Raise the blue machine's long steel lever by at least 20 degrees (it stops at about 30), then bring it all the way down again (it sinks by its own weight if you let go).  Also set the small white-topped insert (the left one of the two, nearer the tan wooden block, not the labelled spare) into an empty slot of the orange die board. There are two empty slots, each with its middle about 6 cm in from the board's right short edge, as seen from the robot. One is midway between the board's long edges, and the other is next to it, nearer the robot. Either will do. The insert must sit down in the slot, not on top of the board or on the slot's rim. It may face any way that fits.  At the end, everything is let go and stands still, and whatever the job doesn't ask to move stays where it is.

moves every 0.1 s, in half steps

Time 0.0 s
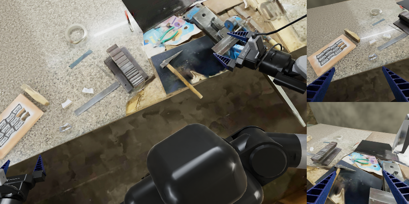C578 R566690351420528554556501583104e642642253 L391691243485558580599503516104e441656137

R527508490495502496460
R554516478493504490460
R591526469490510484472
R608532461486512483491
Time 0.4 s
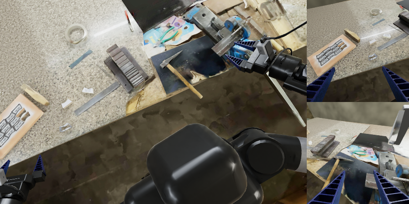C578 R579694345425537554559502580063e641637248 L391691243485558580599503516104e441656137

R618534459484512482500
R616534458484510482500
R617534461485510480500
R618534459485512480500
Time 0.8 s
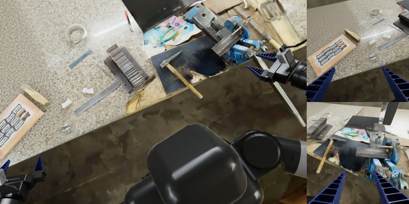C578 R603701337435553554565502576062e639630241 L391691243485558580599503516104e441656137

R618532459485512480500
R617532457485512480500
R609532459486510483500
R599530462487510485500
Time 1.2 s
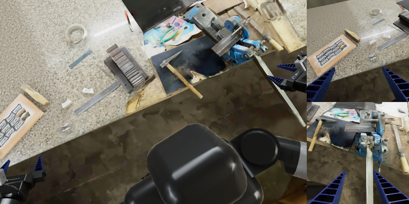C578 R625707328447566553571501571062e637626239 L391691243485558580599503516104e441656137

R572522473490506489500
R549516480493504490500
R524508491
R508502497
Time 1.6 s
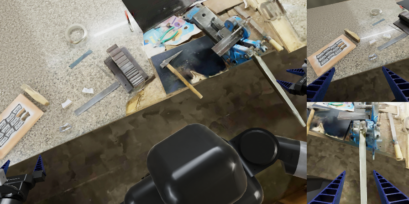C578 R633710325451571551573500569062e637626240 L391691243485558580599503516104e441656137

R503500499
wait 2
R512530499500502500490
R521558498500502500490
R521580498499502502494
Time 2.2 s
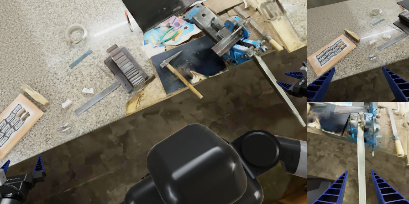C578 R636718325452571552573500568052e639630241 L391691243485558580599503516104e441656137

R520590500
R511574501
R504554502
R499538502
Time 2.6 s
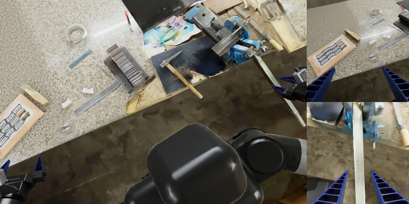C578 R638731325452571552574500568052e641640244 L391691243485558580599503516104e441656137

R499528502
R499518502500500500482
R500514500500500500482
R500508500500500500460
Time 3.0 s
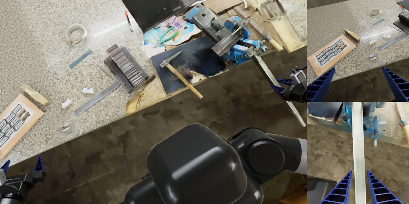C578 R638735325452571552574501568028e642642245 L391691243485558580599503516104e441656137

R500502500500500500464
R500500500500500500478
R500500500500500500478
R500500500500500500478
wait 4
R503492499495500496490
R506482496491498491490
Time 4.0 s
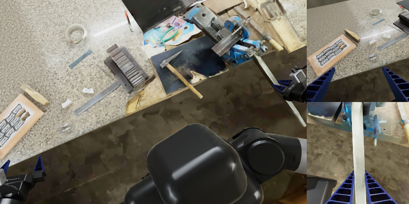C578 R638734325453573550574501568022e641639246 L391691243485558580599503516104e441656137

R511464494485496484490
R515452496478496481490
R514446498475494478490
R513442500475494478490
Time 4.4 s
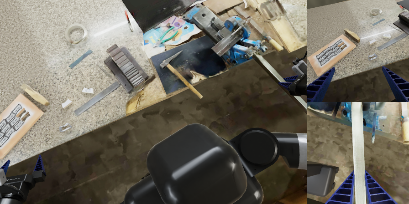C578 R641725324463586536572502570022e638624253 L391691243485558580599503516104e441656137

R510446502477494478490
R509450504479494479490
R505462502484496486490
R505472504489498491490
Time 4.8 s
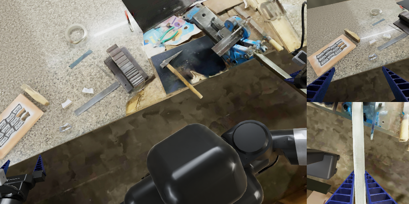C578 R642717325473594522569503572022e633614260 L391691243485558580599503516104e441656137

R504484502495500496490
R502492501
R502496501
R502496501
R502496501
R502496501
R502496501
R502496501
R501510498506502505490
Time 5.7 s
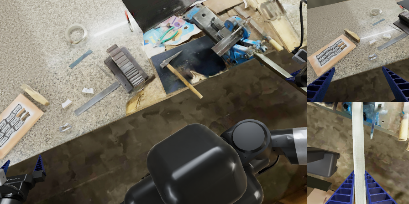C578 R642716325474594522569503572022e633614261 L391691243485558580599503516104e441656137

R499524497513502510490
R495544496520506518490
R493558497527506523490
R489562499528508526490
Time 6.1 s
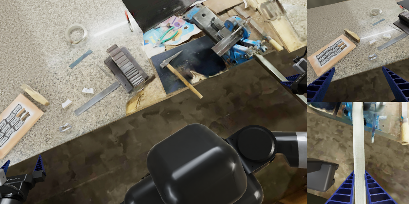C578 R641725324462585537571501571022e638624254 L391691243485558580599503516104e441656137

R486560502526508525490
R487548505521506521490
R489538506517506516490
R492524503511504509490
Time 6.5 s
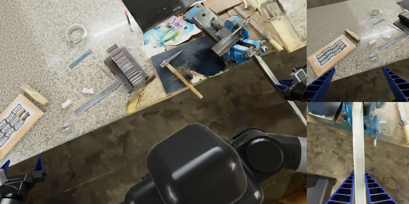C578 R639734325453573550573500568022e642639246 L391691243485558580599503516104e441656137

R495514502506502507490
R497508501
hold
hold
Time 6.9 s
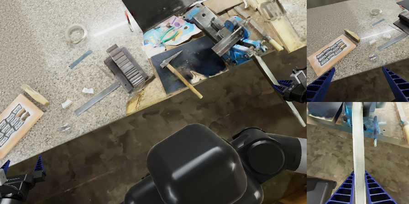C578 R638735325452570552574500568022e642641245 L391691243485558580599503516104e441656137

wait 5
R499504502500500500540
R499502502500500500540
R497478501499500497532
R497454501499500497513
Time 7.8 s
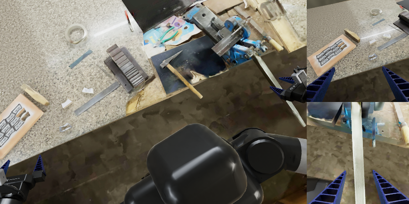C578 R639732325453571553574500567060e641639245 L391691243485558580599503516104e441656137

R497436501
R496428500
R497444501
R496464500
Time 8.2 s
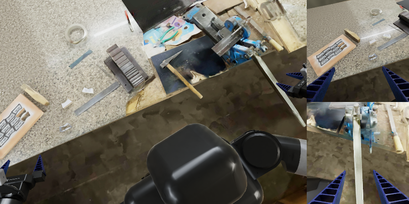C578 R639719325453571553574500567061e640631243 L391691243485558580599503516104e441656137

R496484498
R496496498
R496502500
R496502500
R496502500
R496502500
R497504501
R497504501
R497502501
R497502501
R497502501
R497502501
R497502501
R497502501
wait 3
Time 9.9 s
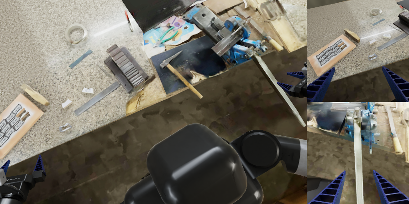C578 R638718325453571552574500567061e639629242 L391691243485558580599503516104e441655137

L506514520497484497460
L510528542495468491460
L527546565491458487464
L530556578488448483484
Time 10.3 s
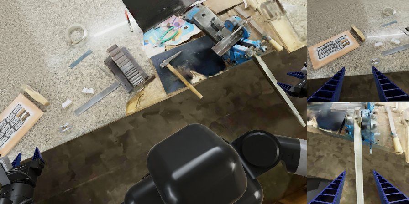C578 R638718325453571552574500567061e639629243 L392697250471563572592498538057e436647141

L534562595489436482494e384422634
L535566611489424480500e372364714
L533568625489410482500e393306807
L538578643489400480500e433298883
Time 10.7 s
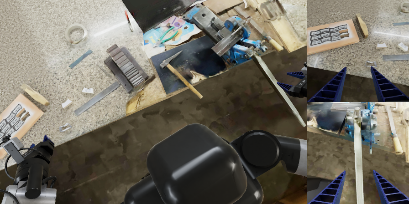C578 R638718325453571552574500567061e639629243 L397706260463573557579492561054e423634161

L538582654489388482500e482324925
L529584658486380487500e532368939
L533588664485374489500e576430926
L544592669485378489500e602504883
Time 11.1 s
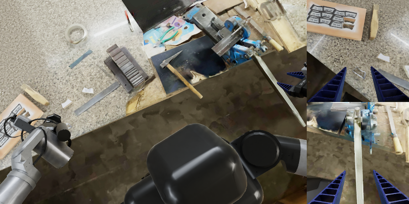C578 R638718325453571552574500567061e639629243 L398716276451583526538494592054e421619206

L556588662488392488500e609570809
L564584644491410485500e602616729
L551564600495436487500e572612641
L531544562497456488500e528622570
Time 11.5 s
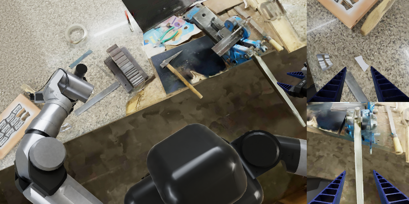C578 R638718325453571552574500567061e639629243 L407729299451587495488499599054e435633245

L508518526501482494500
L501508503502492496500
hold
hold
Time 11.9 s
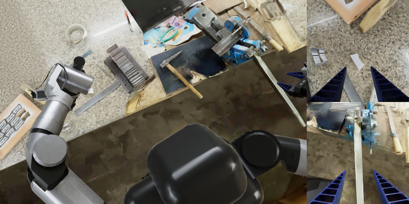C578 R638718325453571552574500567061e639629243 L407730301453588492482499598054e435641246

hold
hold
L491516496
L482532492
L484538493
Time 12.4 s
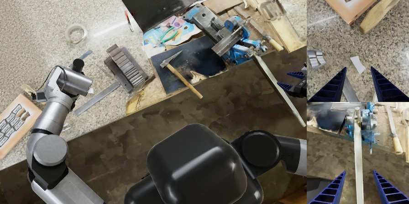C578 R638718325453571552574500567061e639629243 L405734300453588492482499598054e434643246

L489534495
L499528497
L501522498
L503516499499500497485
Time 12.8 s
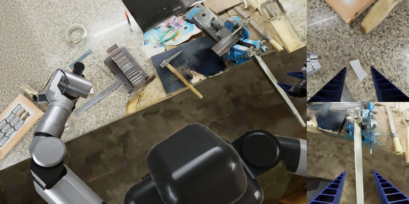C578 R638718325453571552574500567061e639629243 L404739299453588492482499598050e432650245

L504512500499500497485
L502506501500500500460
L502504501500500500461
L502502501498500499475
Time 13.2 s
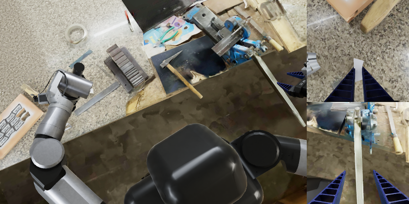C578 R638718325453571552574500567061e639629243 L404740299453588492482499598016e432653244

L503502499498500499485
L503502499498500499485
L502502501500500500485
hold
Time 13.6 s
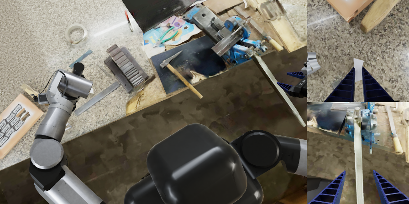C578 R638718325453571552574500567061e639629243 L404740299453588492482499598016e431654244

hold
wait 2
L502490501500516500490
L502478501500532500490
L493466497500548500490
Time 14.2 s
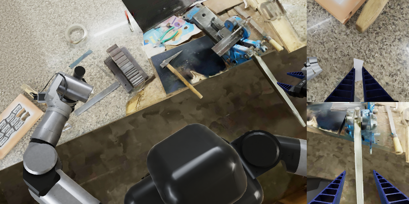C578 R638718325453571552574500567061e639629243 L404738299453588500499499600016e427651239

L489462495500558500490
L487474490501562503490
L488486488502562501490
L485496480500562500490
